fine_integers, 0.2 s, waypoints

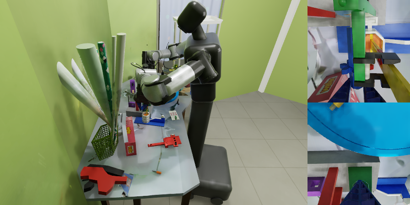R 345 -70 133, -1 25 -97, -100 -3 0, 0. L 338 151 135, 12 -12 -99, -99 -1 -12, 19. Camera 58 1124 886, 17 -81 -57, -98 -20 0
34541,-7031,13268,-21131,20602,2756,0,33843,15114,13527,-22190,22047,-2667,1888

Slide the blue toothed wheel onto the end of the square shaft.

34556,-7063,13276,-21120,20612,2753,0,33884,14832,13508,-22224,22033,-2646,0
